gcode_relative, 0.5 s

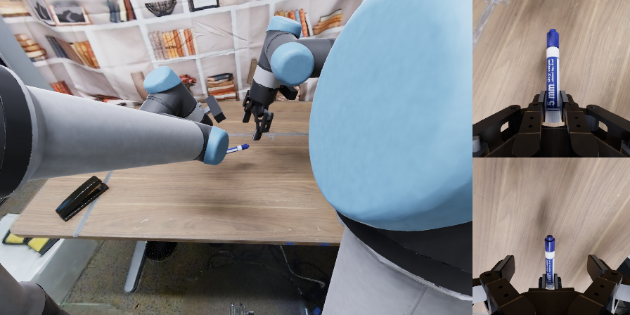R 570 -13 191, -9 24 -97, -94 -34 1, 85. L 536 86 133, 15 -40 -91, -94 -34 0, 16. Camera 28 17 633, 69 2 -73, 2 -100 -1

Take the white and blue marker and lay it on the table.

T1 G91 G1 X2.2 Y-7.9 Z4.1 A1.6 B0.5 C0.2 S85.0
T2 G91 G1 X7.8 Y128.9 Z-18.5 A0.0 B0.0 C0.0 S0.0
